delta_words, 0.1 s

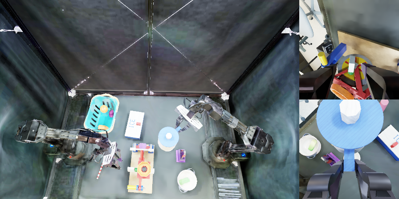R 172 916 284, -37 87 -33, -65 1 76, 17. L -149 1086 128, 41 78 -48, 6 50 86, 42. Camera 1247, 2 90 44, 100 -2 0

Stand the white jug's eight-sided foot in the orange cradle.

R left 18 up 16 near 36 ccw 1 tipleft 1 close 17 L right 0 open 1
